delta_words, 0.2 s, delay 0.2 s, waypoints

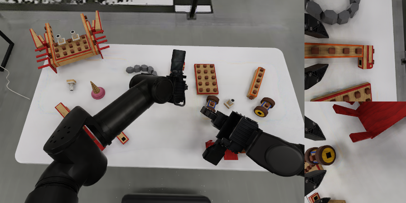R 241 685 236, 0 84 54, -88 -26 40, 65. L 93 716 382, 7 87 50, 99 -1 -13, 57. Camera 740, 0 92 39, 100 0 0

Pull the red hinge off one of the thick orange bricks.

R right 0 tipaway 0 open 1 L left 1 down 7 away 5 tipaway 0 close 40
